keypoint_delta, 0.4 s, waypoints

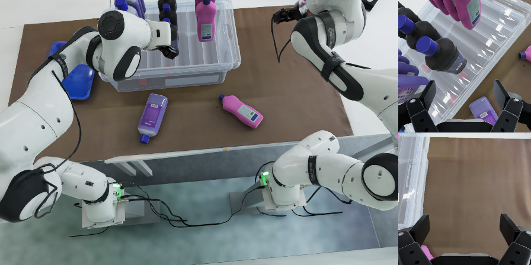R 317 733 704, -8 87 49, 99 2 12, 88. L -132 759 628, 24 82 52, 69 24 -69, 87. Camera 1110, -1 94 35, 100 1 0

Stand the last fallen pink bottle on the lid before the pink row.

R500500500500500500500500500 L612573486466521402571526470
